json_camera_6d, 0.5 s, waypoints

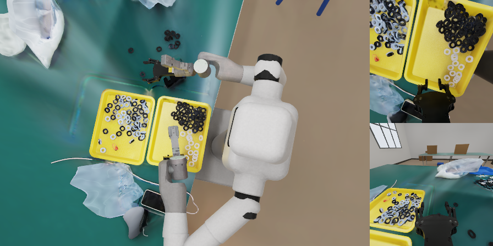R -171 -229 1346, -97 -1 26, 4 -99 11, 70. L -53 153 1385, -12 -6 99, 99 -12 11, 35. Camera 1465, 0 -11 -99
{"right": {"position": [-0.171, -0.229, 1.346], "rotation": [-0.253, -0.117, -0.960, 0.036, -0.993, 0.111], "gripper": 0.070}, "left": {"position": [-0.053, 0.153, 1.385], "rotation": [-0.110, -0.991, -0.075, 0.987, -0.118, 0.114], "gripper": 0.035}}

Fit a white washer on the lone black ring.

{"right": {"position": [-0.171, -0.229, 1.346], "rotation": [-0.253, -0.117, -0.960, 0.036, -0.993, 0.111], "gripper": 0.070}, "left": {"position": [0.006, 0.156, 1.401], "rotation": [0.044, -0.993, 0.108, 0.999, 0.045, -0.002], "gripper": 0.035}}
